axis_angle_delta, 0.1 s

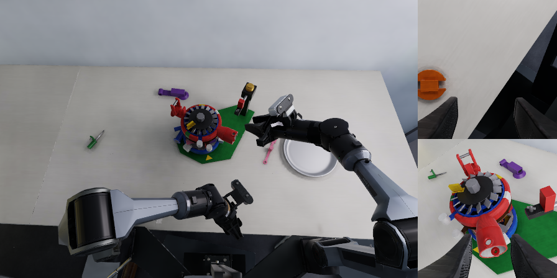R 333 -87 237, 38 76 -53, 76 -58 -29, 35. L 81 -33 78, -6 -27 -96, -80 -56 21, 51. Camera -17 24 871, 42 2 -91, 5 -100 0

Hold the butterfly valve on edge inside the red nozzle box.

right position: -0.3 -0.2 -0.4; rotation: 0.48 0.85 -0.24 2.1; gripper: 3.6
left position: 4.3 3.5 -1.8; rotation: 0.98 -0.15 -0.10 18.0; gripper: 5.1
